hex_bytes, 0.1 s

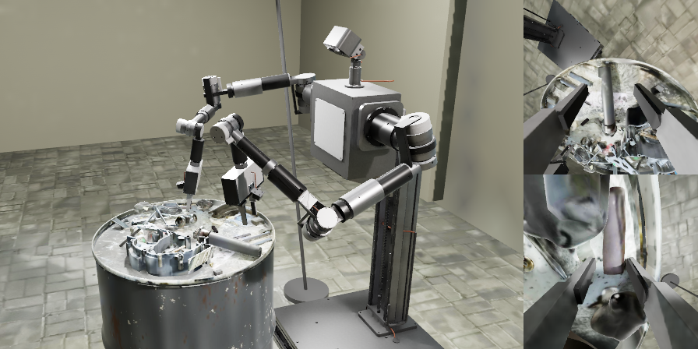R -269 810 1887, -18 98 0, 1 0 100, 33. L -36 671 1487, 13 99 11, -46 16 -87, 51. Camera 824, 0 34 94, 100 0 0

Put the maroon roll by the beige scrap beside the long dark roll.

8047FC7EF8047FF7F397E800800800800800800643
